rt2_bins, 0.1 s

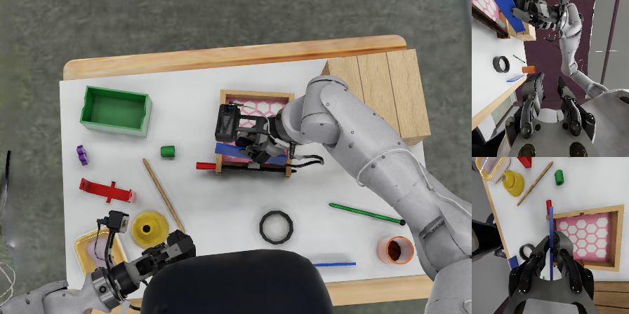R 406 -43 124, -10 58 -81, 94 -21 -27, 6. L 225 77 218, 42 -91 0, 0 0 100, 25. Camera 186 -9 1345, 17 -1 -99, -8 -100 0

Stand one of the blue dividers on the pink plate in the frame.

0 135 126 124 124 119 131 255 128 128 128 128 128 128 203
